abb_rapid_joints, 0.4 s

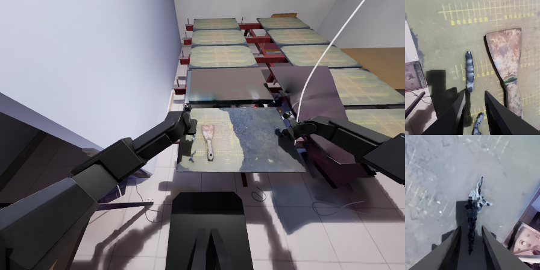R joints -31 55 52 -64 -57 22 45, 543 -431 13, 27 15 -95, 46 -89 -1, 29. L joints 32 -23 -56 95 48 44 -72, 538 85 70, 22 -22 -95, -17 -97 18, 26. Torso joints 16. Base. Camera 217 23 573, 52 1 -86, -1 -100 -2
T_ROB_R: MoveAbsJ [-30.6,54.6,52.3,-64.4,-57.0,21.5,44.6], vmax, fine, tool0;
T_ROB_R: g_MoveTo 28.7;
T_ROB_L: MoveAbsJ [31.7,-22.6,-56.1,95.0,48.0,43.5,-72.2], vmax, fine, tool0;
T_ROB_L: g_MoveTo 25.8;
Set_torso [16.1];
Set_base [0.0,0.0,0.0];

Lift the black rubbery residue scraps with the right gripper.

T_ROB_R: MoveAbsJ [-31.1,54.3,52.5,-63.7,-56.8,21.5,44.6], vmax, fine, tool0;
T_ROB_R: g_MoveTo 12.9;
T_ROB_L: g_MoveTo 26.7;
